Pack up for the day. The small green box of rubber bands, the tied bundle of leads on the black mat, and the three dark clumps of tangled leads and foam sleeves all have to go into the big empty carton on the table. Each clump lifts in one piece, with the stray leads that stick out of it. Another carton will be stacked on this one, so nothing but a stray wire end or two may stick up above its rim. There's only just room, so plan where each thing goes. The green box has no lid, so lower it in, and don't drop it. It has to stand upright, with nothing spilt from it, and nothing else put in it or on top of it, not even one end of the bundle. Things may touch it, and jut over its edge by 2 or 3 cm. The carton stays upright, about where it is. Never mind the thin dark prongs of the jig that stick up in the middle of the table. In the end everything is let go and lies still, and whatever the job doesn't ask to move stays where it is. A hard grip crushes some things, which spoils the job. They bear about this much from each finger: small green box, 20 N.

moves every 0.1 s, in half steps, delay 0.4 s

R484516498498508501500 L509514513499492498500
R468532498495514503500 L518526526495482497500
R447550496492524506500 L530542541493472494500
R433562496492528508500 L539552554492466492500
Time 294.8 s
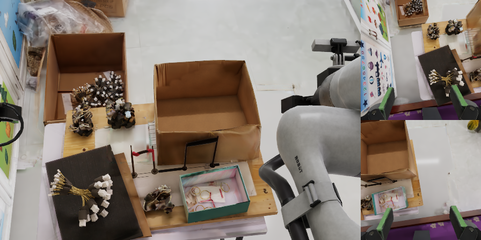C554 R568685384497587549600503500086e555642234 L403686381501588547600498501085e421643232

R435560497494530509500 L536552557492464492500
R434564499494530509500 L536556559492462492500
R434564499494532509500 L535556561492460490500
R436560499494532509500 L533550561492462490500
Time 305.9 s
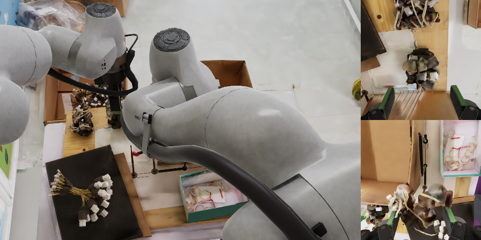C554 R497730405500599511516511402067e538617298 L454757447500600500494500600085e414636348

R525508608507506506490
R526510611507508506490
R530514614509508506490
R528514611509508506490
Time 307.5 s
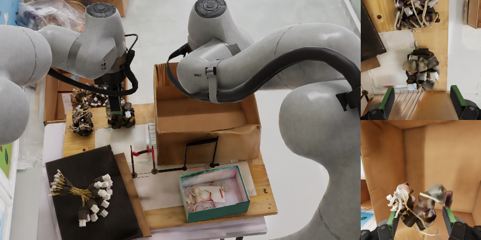C554 R514741450498598521510521403067e561628339 L454757446500600500494500600085e414636348

R495610534
R496604530
R495596528
R494578523
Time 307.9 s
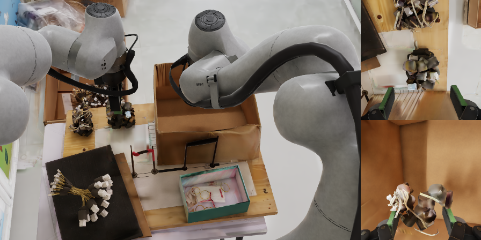C554 R514754453497598521510521403067e561634347 L454757446500600500494500600085e414636348

R494568521
R495562517
R498560516
R499554512
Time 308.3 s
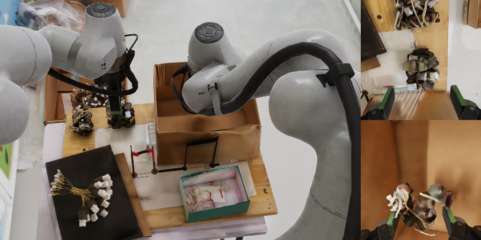C554 R514765455497598521510521403067e561640353 L454757446500600500494500600085e414636348

R497552512e483528524
R497552510e483528524
R497552510
R496552507
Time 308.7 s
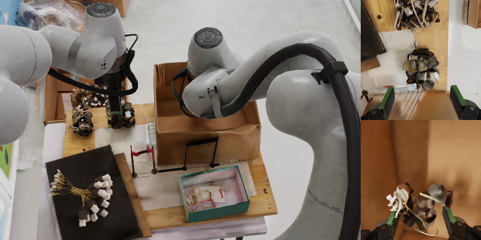C554 R514769456497598521510521403067e561643356 L454757446500600500494500600085e414636348

R496552507
R498548508
R498542508
R498538508
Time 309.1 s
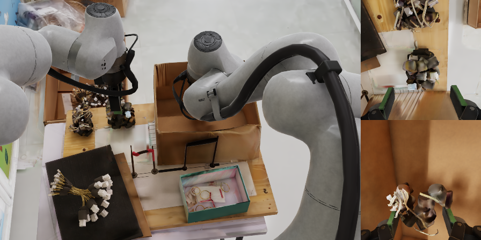C554 R514772456497598521510521403067e560644357 L454757446500600500494500600085e414636348

R498534508
R497532505
R497522505
R499510504
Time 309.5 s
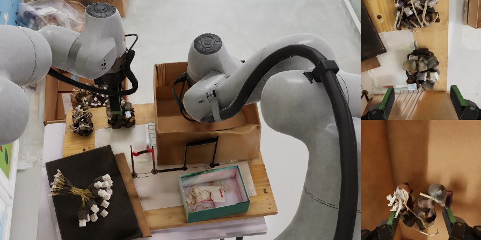C554 R514774457497598521509521403067e560646358 L454757446500600500494500600085e414636348

hold
R501496502
hold
hold
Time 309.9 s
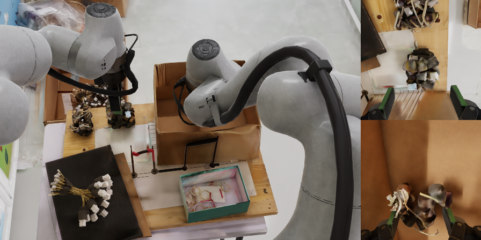C554 R513779457498598522509522403067e559648360 L454757446500600500494500600085e414636348

hold
hold
hold
hold
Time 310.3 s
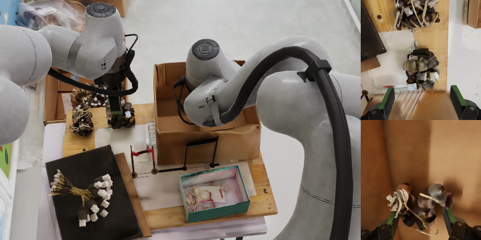C554 R513779458498597522509523403067e559648361 L454757446500600500494500600085e414636348

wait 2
R501498496500500500514
R501498496500500500511
R501498496500500500511
R501498496500500500505
R503474490
R502452486
R502418478
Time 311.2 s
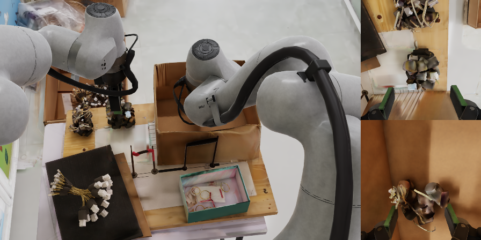C554 R513779458498597522509523403076e559648360 L454757446500600500494500600085e414636348

R505396466
R510378453
R514370446492500498500
R516366440492498498500
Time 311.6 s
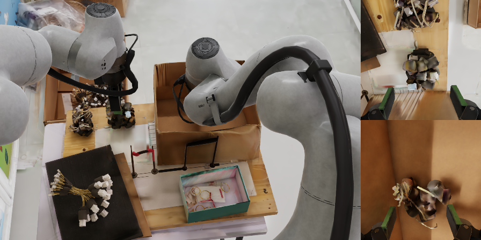C554 R513776459497597524509524403078e559646359 L454757446500600500494500600085e414636348

R517368438492498498500e486416397
R518376426492498498500e479416387
R519382414492496498500
R521410398491494495500
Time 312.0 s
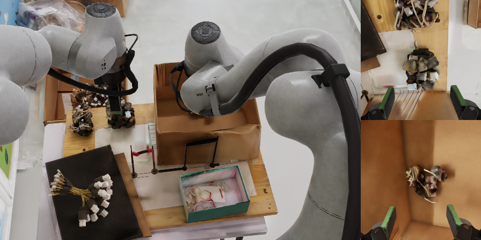C554 R512759457497597525507525404078e559638351 L454757446500600500494500600085e414636348

R525434384489494493500
R526460389489494493500
R524480386489494495500
R525492384489494495500
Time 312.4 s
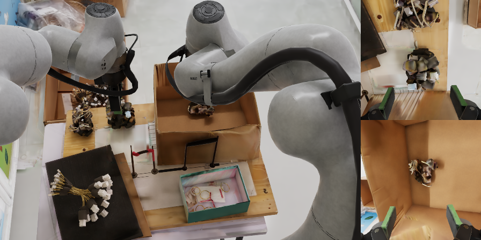C554 R513740450497597524507525403078e557627338 L454757446500600500494500600085e414636348

R525500393489494495500
R523500390489494493500
R524500388489494493500
R522498394491494495500
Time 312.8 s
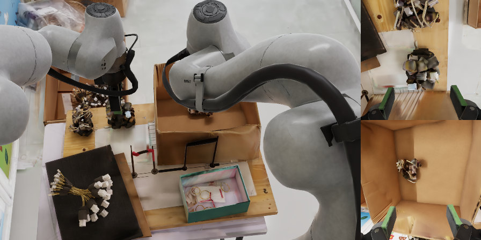C554 R514734437499598521509521403078e553620324 L454757446500600500494500600085e414636348

R521498392491494495500
R519498389491492495500
R515498396491492495500
R516496395491492494500
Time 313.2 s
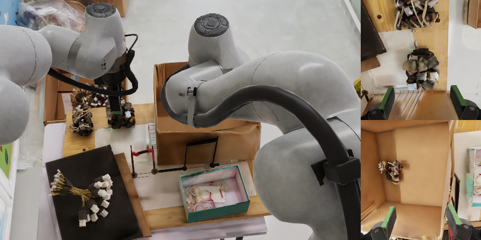C554 R516735424501599517510517402078e548617312 L454757446500600500494500600085e414636348

R516496393493492496500
R515494398493494496500
R515496396492494498500
R516498395492492498500
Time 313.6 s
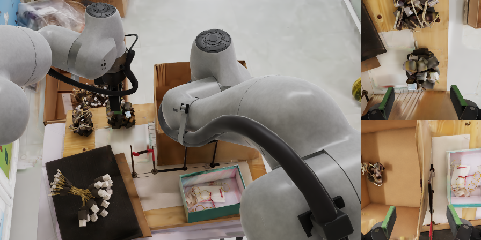C554 R518736410504599513512513402078e543616300 L454757446500600500494500600085e414636348

R514500400492492498500
R514512402492492498460
R512524402492492498460
R509530411492492500460
